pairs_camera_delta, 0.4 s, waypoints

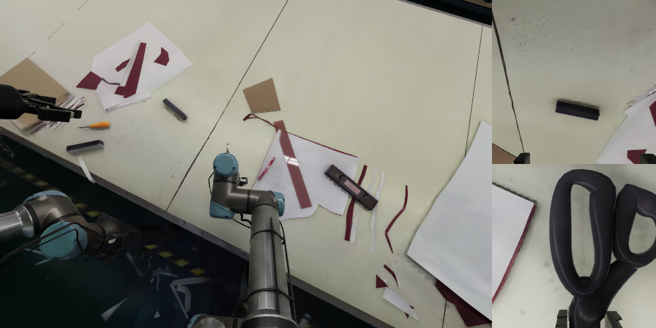R -62 96 885, -1 31 95, -100 5 -2, 33. L -500 -158 555, 22 -17 96, -90 -42 13, 88. Camera 920, 0 -31 -95

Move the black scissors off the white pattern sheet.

R: position x=-26 y=-4 z=+33 rotation rx=+0.0 ry=+0.6 rz=+1.9 grip=-30
